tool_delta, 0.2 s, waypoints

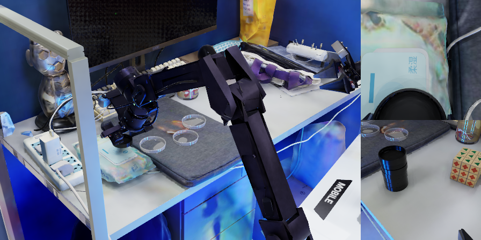R 421 588 1223, -95 32 1, 2 2 100, 72. L -153 638 992, -39 82 42, 74 0 67, 52. Camera 725, 0 51 86, 100 0 0

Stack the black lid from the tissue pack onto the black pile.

R500500500500500500501 L497523489497500505489
